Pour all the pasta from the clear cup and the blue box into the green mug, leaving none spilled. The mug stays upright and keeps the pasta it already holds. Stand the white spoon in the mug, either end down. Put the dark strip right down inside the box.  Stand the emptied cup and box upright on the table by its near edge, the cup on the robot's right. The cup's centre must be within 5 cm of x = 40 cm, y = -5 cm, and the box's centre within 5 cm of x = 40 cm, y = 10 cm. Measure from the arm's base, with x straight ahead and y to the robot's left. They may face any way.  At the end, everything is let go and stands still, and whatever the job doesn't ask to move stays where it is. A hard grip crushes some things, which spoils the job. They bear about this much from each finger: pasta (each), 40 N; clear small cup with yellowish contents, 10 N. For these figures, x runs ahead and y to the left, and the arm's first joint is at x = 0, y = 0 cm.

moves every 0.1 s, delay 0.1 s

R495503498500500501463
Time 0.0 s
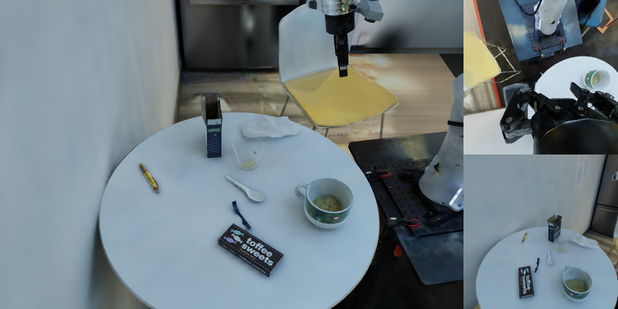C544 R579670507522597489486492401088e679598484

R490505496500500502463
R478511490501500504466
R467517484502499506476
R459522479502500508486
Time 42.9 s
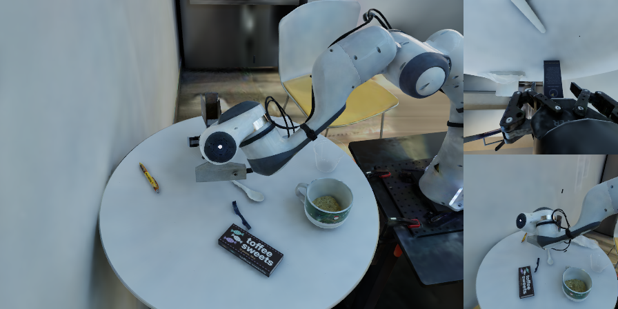C544 R487718489494563577400500492088e601638468

R501505506
R501504504
R501503503
R501503502
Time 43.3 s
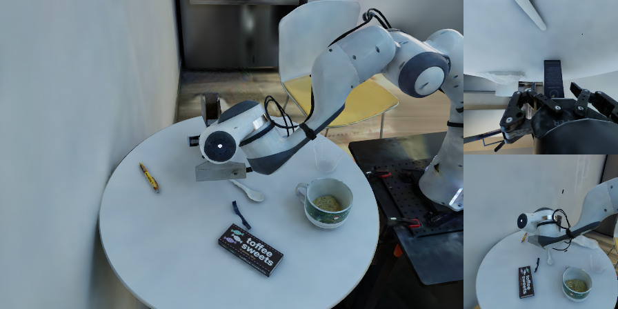C544 R487719490494563577400500492088e601638468

R501503502
R501503502
R502502502
R503499502
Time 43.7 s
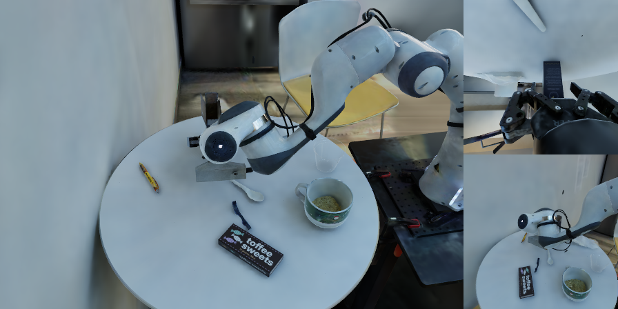C544 R487720491493564577400500491088e601638468

R503497501
R503496500
R502497499
R501499499
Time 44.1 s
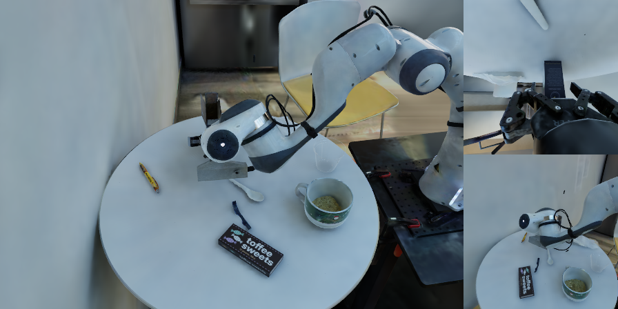C544 R487719491493564576400500490088e602636469

hold
hold
hold
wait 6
R499501499500500500460
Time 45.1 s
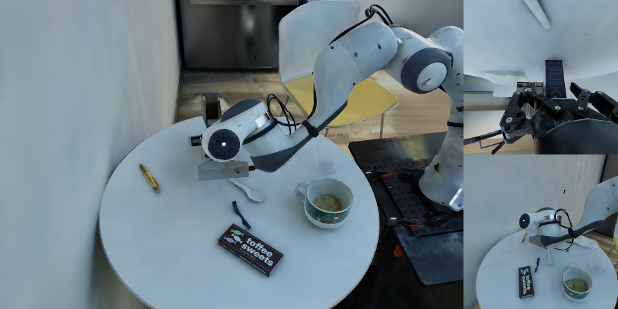C544 R488719491492564576401500490088e602636469

R499500499500500500460
R499500499500501500460
R499500499500501500460
R499499499500501500460
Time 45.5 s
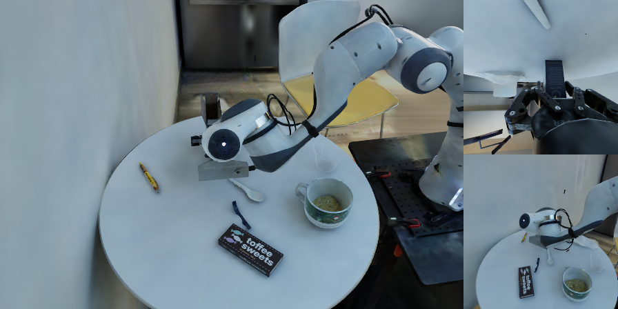C544 R488719491492564576401500490060e602636469

R499499499500501500460
R499492499500501500460
R499486499500500500460
R502473497499500499460
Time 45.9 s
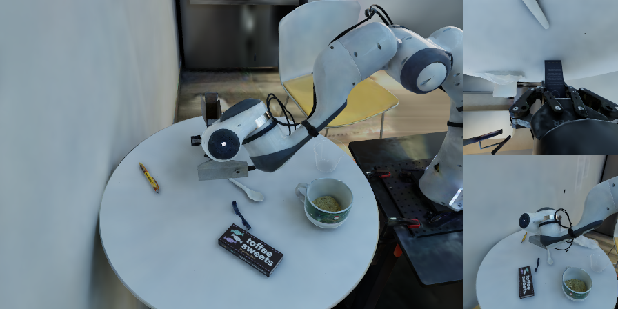C544 R487719491492564576401500490044e603636469

R507461496498499497490
R518449490495496495490
R528442484492494492490
R542441476488491490490
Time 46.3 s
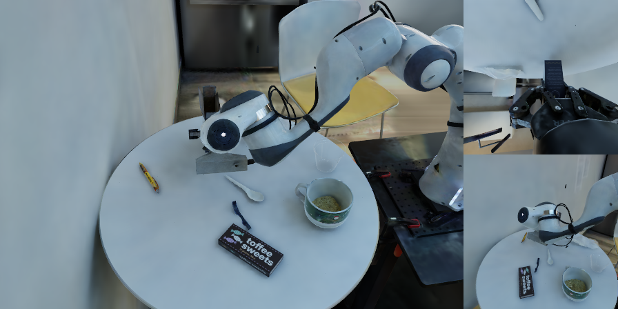C544 R486710489490566575401499488044e605633469

R555443472486489488490
R561455473487489488490
R562465475489490489490
R559474478490490490490
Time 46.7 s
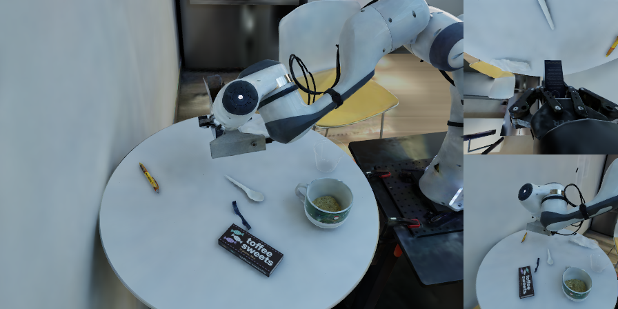C544 R495694479490576565402504480044e615621470

R547486486493492492490
R545489486493492493490
R545489484492492493490
R548488480490491492490
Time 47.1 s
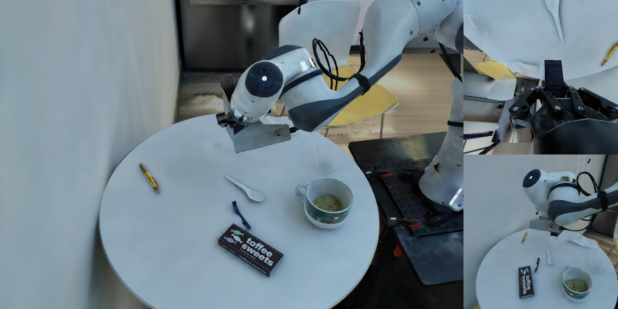C544 R506689472491581558404508473044e625613471

R540488485492492494490
R542487484492492494490
R544488483491492494490
R548489479490491493490
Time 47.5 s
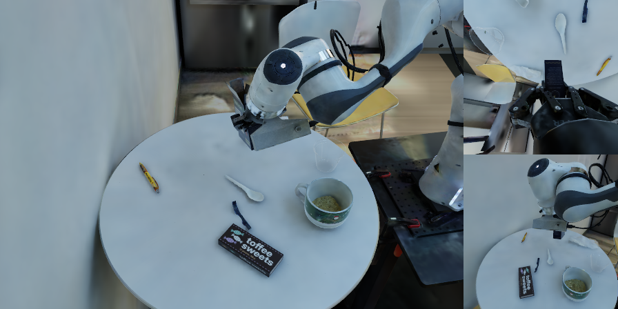C544 R515685465492586551406511467044e632608471

R540491485492492495490
R542490485492492495490
R544491483491492495490
R547492479490491494490
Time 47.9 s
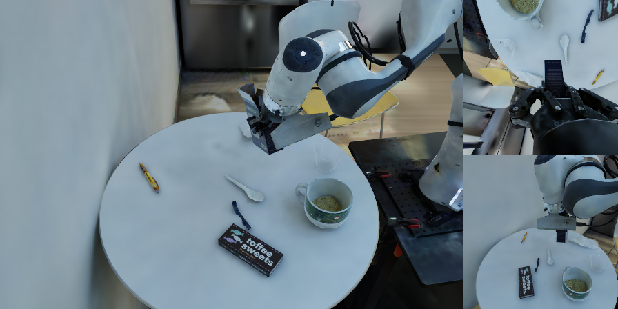C544 R524682457493590544409512460044e640604471

R539493485492493495490
R541493485492493495490
R543494483492492495490
R547495479490491494490
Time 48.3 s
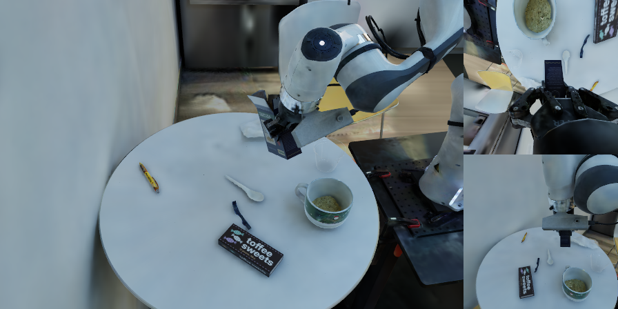C544 R534680450495593536412513454044e648601471

R540495484492493496490
R541495483492493496490
R543496481492492496490
R547497476490491495490
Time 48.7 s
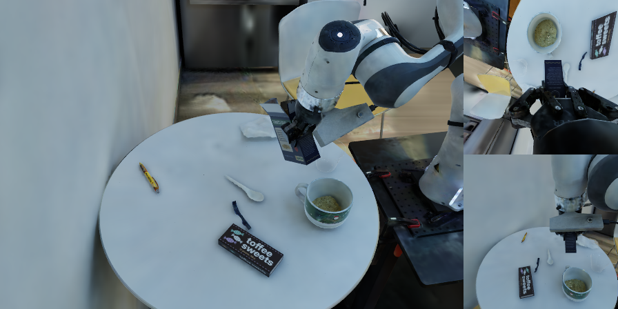C544 R543679444498596528416513448044e655600471

R539497482492493496490
R540498482492493496490
R542499481491492495490
R547500477490492494490
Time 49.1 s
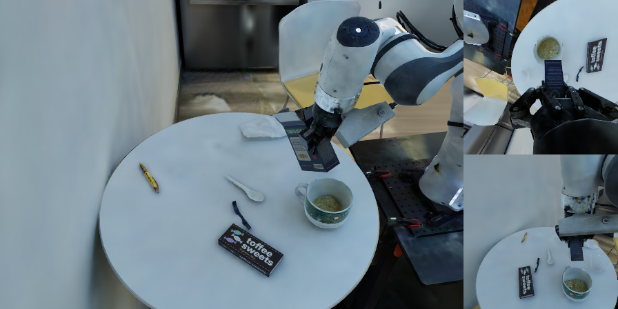C544 R552678436500598521420513442044e662599471

R540499483492493496490
R541500483492493496490
R544501482491493495490
R548502478490492494490
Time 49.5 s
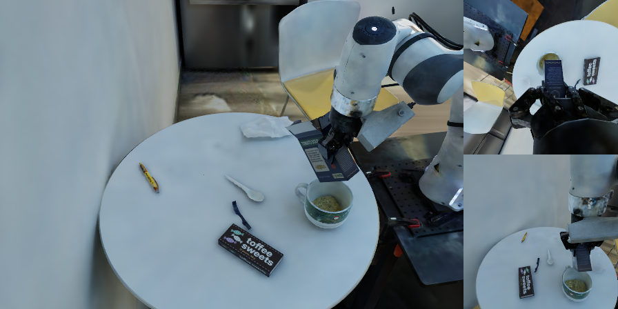C544 R562678428503599513424511436044e668598471

R539501485492494495490
R540503484492493495490
R542505483491493495490
R547507479489492494490
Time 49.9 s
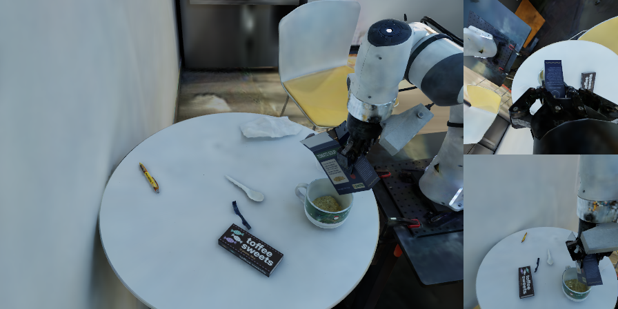C544 R571679421507600506428510431044e673598471

R539506485491494496490
R538509485491494496490
R537513484490493496490
R538516482489493495490
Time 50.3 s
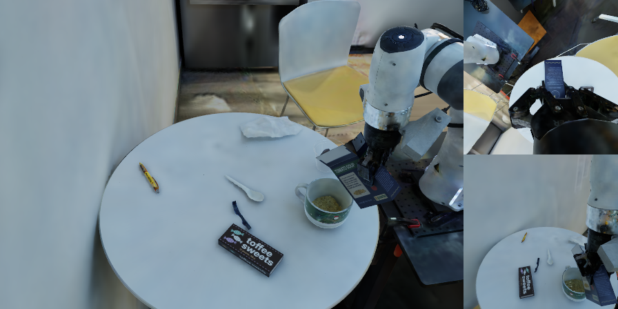C544 R581681414513599500433509426044e677598472

R530514487490494497490
R526514490491495497490
R522513493492496498490
R520512493492496498490
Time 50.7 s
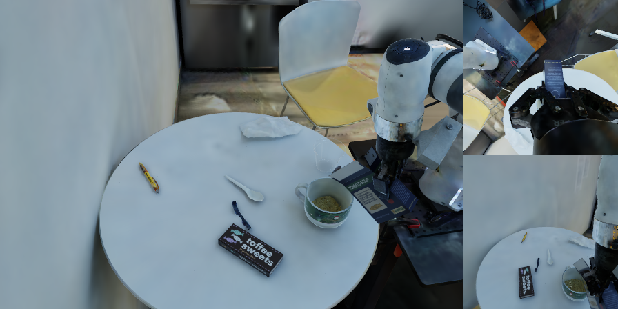C544 R589686408517598494438506422044e680599473

R518511494492497498490
R516509495493497499490
R513506498494498499490
R511506499494498500490
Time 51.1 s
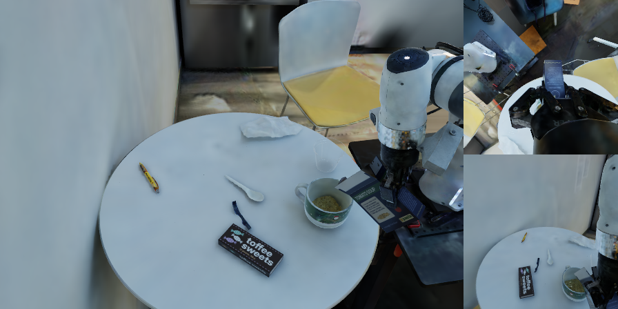C544 R593690406520598491441505420044e680599473

R510505499494498500490
R510506499494498500490
R510506499495498499490
R509505500495499499490
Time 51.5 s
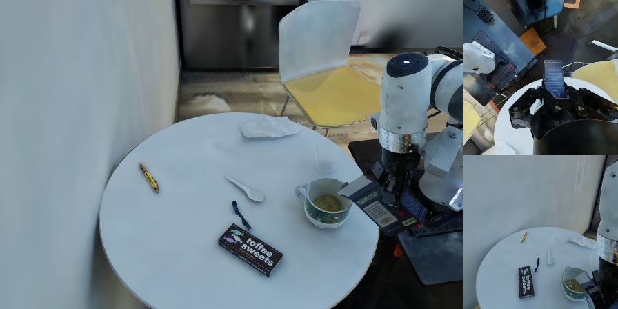C544 R595692405521597489442503418044e680599473

R508502500495499500490
R506501501496500500490
R505499501496500501490
R505499501496500501490
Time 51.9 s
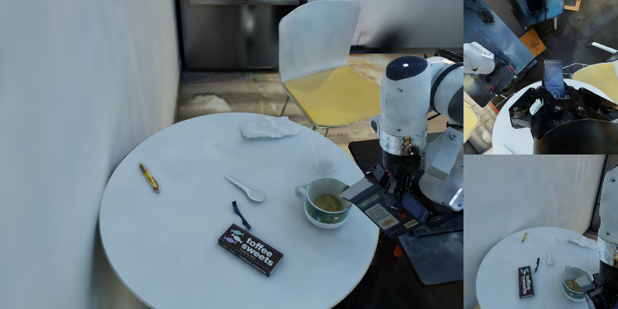C544 R595693404522597488443503418044e681599474

R505499501496500501490
R505499502
R504499503
R502499502
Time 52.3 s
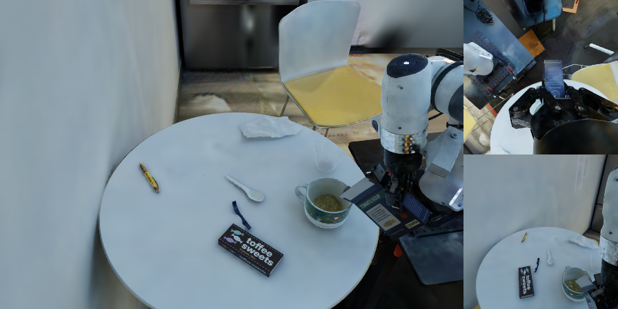C544 R596693404522597486443501418044e682599474

hold
hold
hold
R499501499
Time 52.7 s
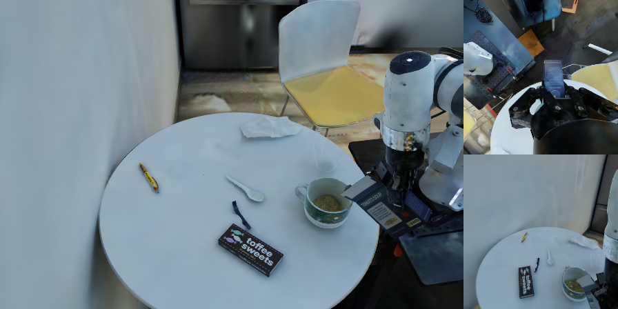C544 R597693405521597485443499418044e684599475

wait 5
R498499499499500497490
R497497500498500496490
R494494502495500491490
R492489504492500487490
R489485506489499482490
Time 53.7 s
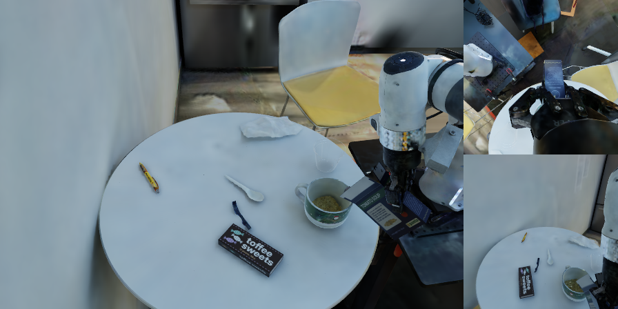C544 R597693405524595482442499418044e682599475

R485482508487499479490
R482480509486499477490
R480479509486499476490
R480478508486499476490
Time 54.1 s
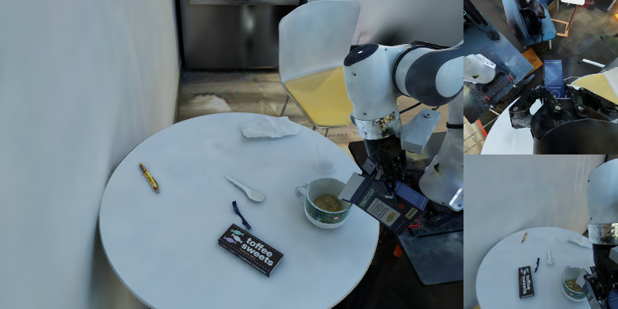C544 R594689408540586469442498419044e673598475

R480477508487498476490
R480477507488498478490
R481477508488498479490
R481478508489498481490
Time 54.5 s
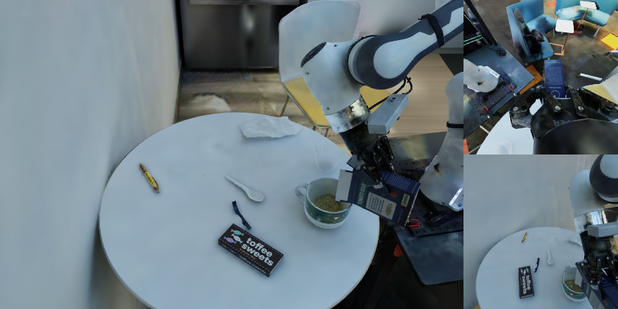C544 R589684411557571458442499419044e659599474

R481479509490498482490
R481480510490498482490
R481481511490498482490
R480482512490498482490
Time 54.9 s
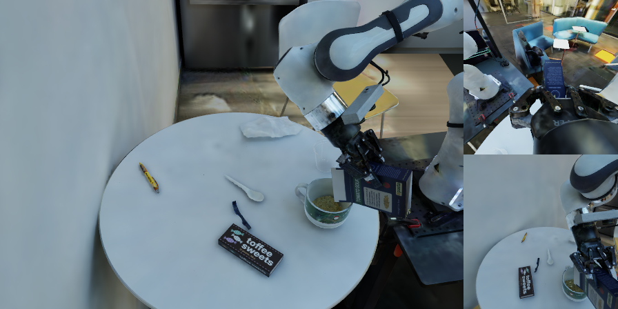C544 R585679413567555451442499419044e647602474

R480484513490499482490
R479485513490498482490
R479485514490498483490
R484488511493498487490
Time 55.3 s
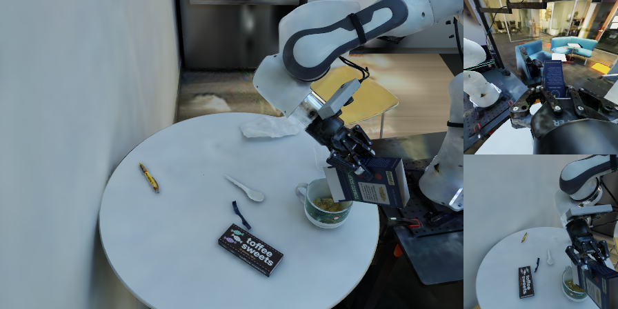C544 R580676416575538445441499419044e636606474

R484489511494498488490
R486490510495498489490
R487489510495498489490
R490491509496498491490
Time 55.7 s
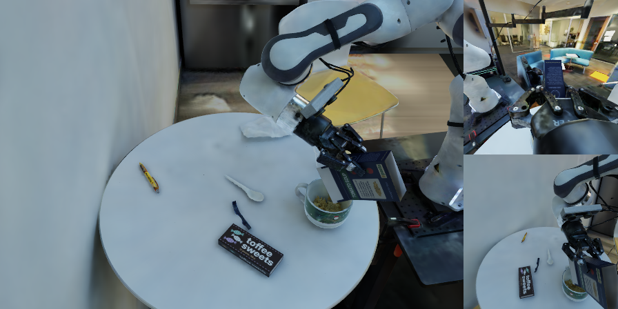C544 R576675418578526443441498419044e627610475

R490491510497498492490
R491491510497498492490
R490491510497498491490
R492492509498498493490
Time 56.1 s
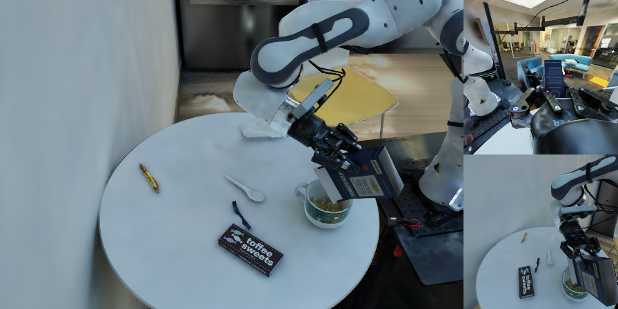C544 R574674419580518442442498419044e623613476

R492493509498499493490
R493493508499499493490
R495492507499499494490
R496492507500498495490
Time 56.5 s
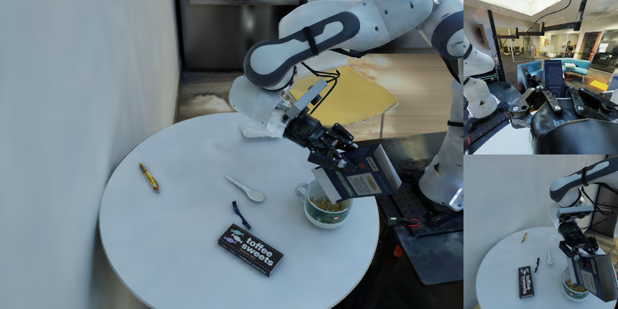C544 R573674420580513442442497419044e620616476

R497492506501498496490
R498492506502498497490
R498493505502499497490
R498493505502499497490
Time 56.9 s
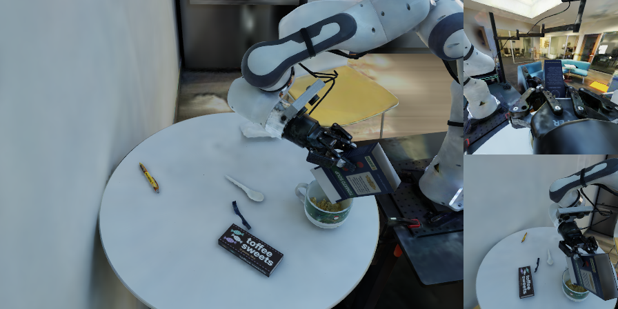C544 R572674421581511442442497419044e619617477

R498494504502499497490
R498496503502499498490
R499498501
hold
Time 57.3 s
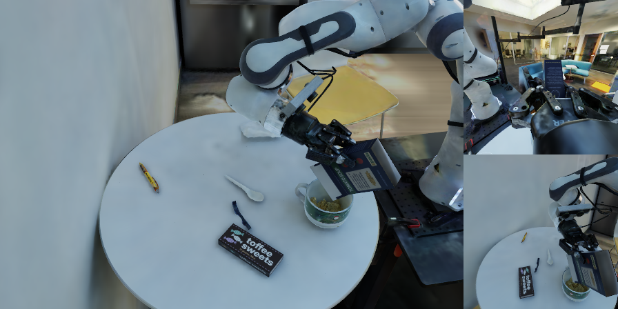C544 R572672422581510443442499418044e618617477

hold
hold
hold
hold
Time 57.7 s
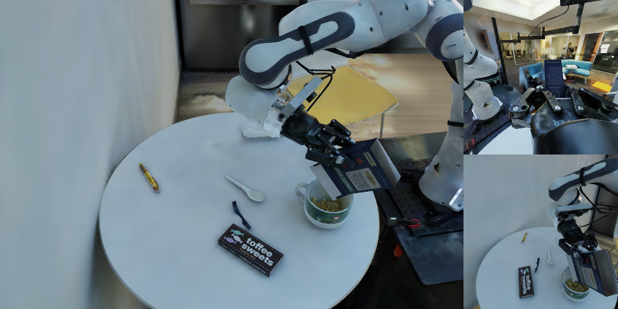C544 R571672422582510443443500418044e618617477

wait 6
R501497501
R501493501
R501486501497498503490
R501480502495497506490
R502475504491495511490
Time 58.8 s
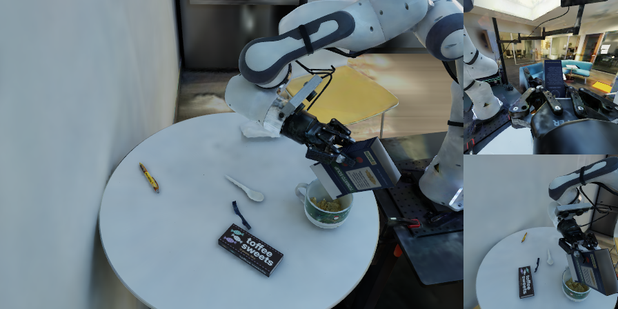C544 R571670422582510444443499418044e618617477

R503474505488493515490
R505477509485491518490
R506483513484489521490
R508491517483488522490
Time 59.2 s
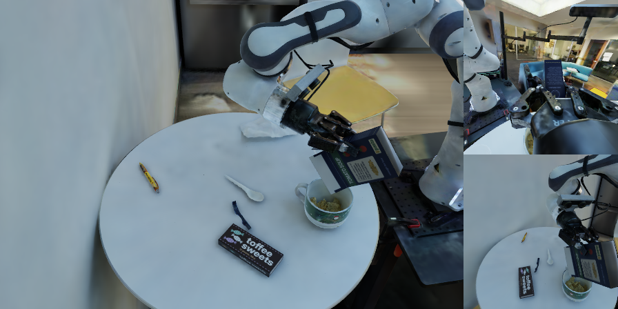C544 R571663423584515447449484415044e619616477

R508497520482488522490
R509504521482488522490
R509508522482488522490
R509512521482488522490
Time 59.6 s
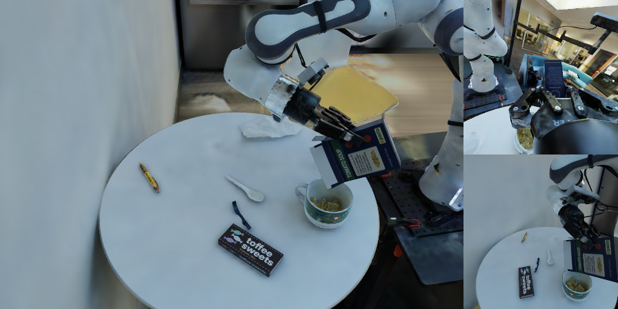C544 R573662427585524453464461415044e621614478

R508514519482488523490
R508517517482488523490
R509519516482489523490
R511520515482489523490
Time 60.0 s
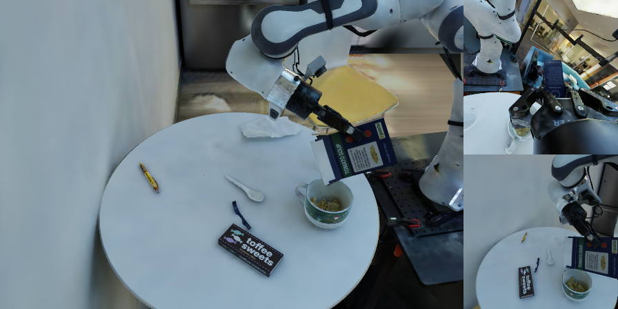C544 R574665433584534458483442420044e624613478

R512521515481489523490
R512521515481488524490
R513522515482488524490
R513522514482488524490
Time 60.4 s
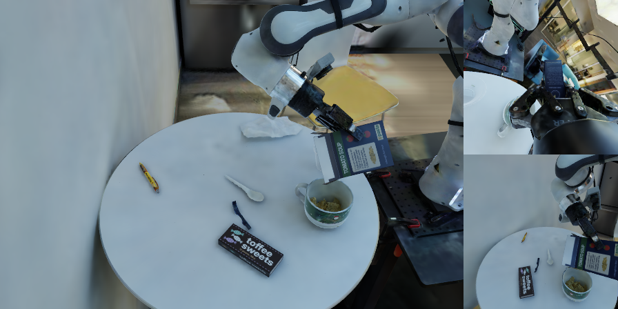C544 R574670436580544459504428431044e628610478

R513523514482488524490
R513523514482488523490
R513524515482488523490
R513524514482488524490
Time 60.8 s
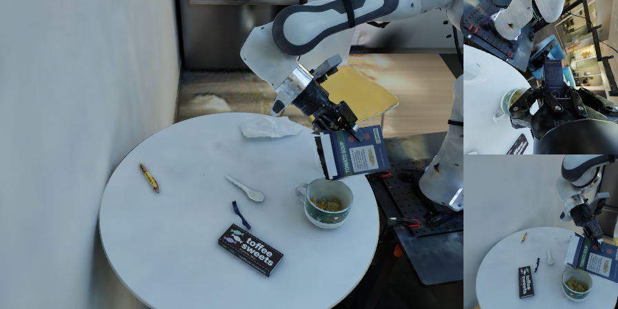C544 R575675440574553459526421445044e634607479

R512524514482488524490
R513524514482488524490
R513524514482487524490
R513524514482487524490
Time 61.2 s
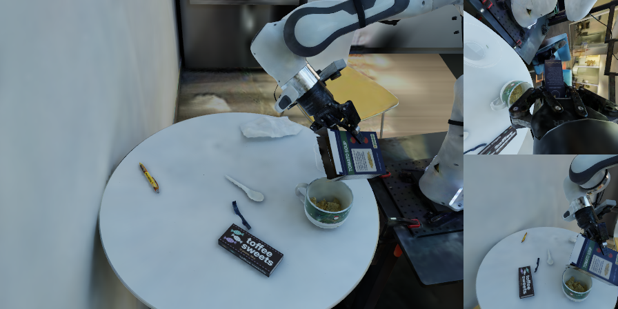C544 R576681442567560456547420462044e641604479

R512524514482487525490
R512524514483488525490
R512524513482488525490
R511523512482488524490
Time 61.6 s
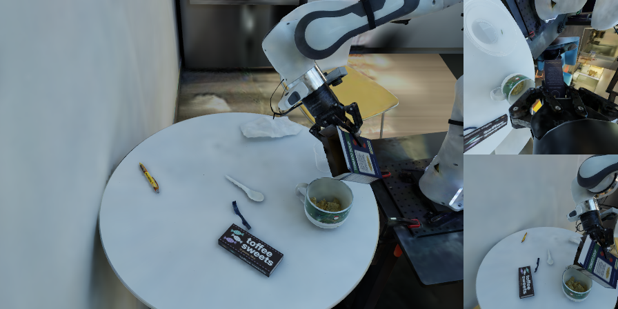C544 R577687445559566453566428481044e647601479

R511522511481488524490
R509522508481488524490
R508521506480489525490
R508521505480489525490
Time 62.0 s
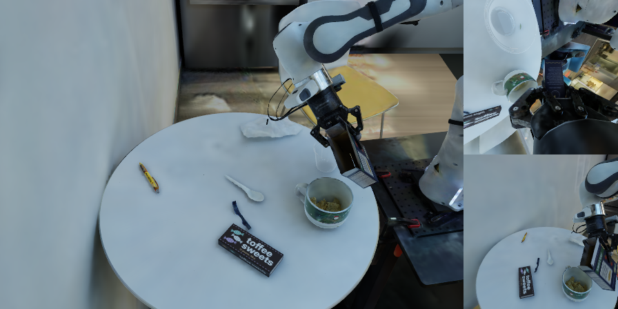C544 R578694448551570450581441499044e652600479

R508520504479489525490
R508520504479489525490
R507520503479490525490
R506520503480490525490
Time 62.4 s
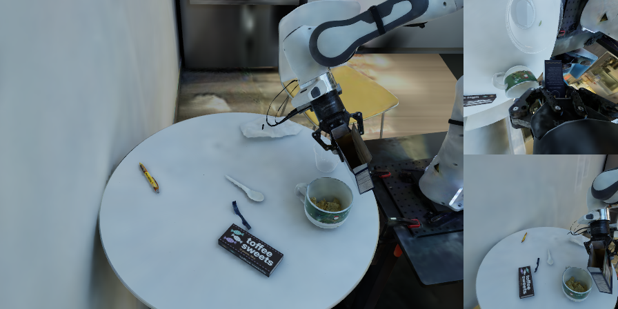C544 R579700450542570442590460518044e656599480

R506520502480490525490
R505522501482490523490
R505524501483491521490
R504525500487493517490
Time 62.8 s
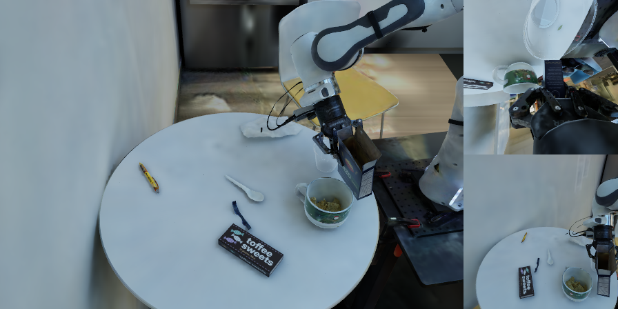C544 R579706451535567435593482531044e657599480

R503525500490495513490
R502523499492497510490
R501518499494498508490
R500515499495499507490
